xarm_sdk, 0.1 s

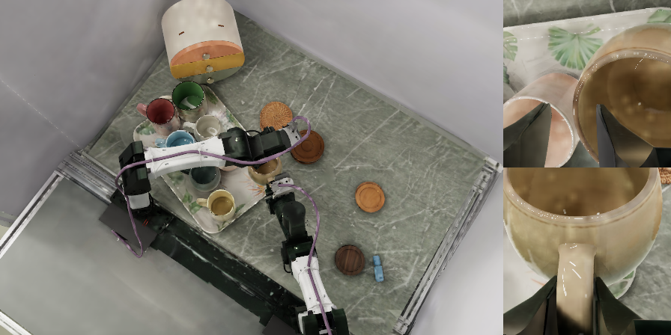R 264 -6 150, 56 77 -32, 81 -59 1, 15. L 324 75 185, 53 -3 -84, -42 -87 -24, 26. Camera -21 -125 1439, 22 15 -96, 56 -83 0
right.set_servo_cartesian([264.0, -6.4, 150.1, 178.6, -71.6, 55.5])
right.set_gripper_position(142)
left.set_servo_cartesian([323.6, 74.9, 184.9, -164.3, -28.7, -33.6])
left.set_gripper_position(241)

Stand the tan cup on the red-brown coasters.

right.set_servo_cartesian([264.8, -5.8, 153.0, 178.6, -72.1, 55.4])
right.set_gripper_position(0)
left.set_servo_cartesian([323.1, 77.3, 184.9, -163.3, -27.9, -33.5])
left.set_gripper_position(249)
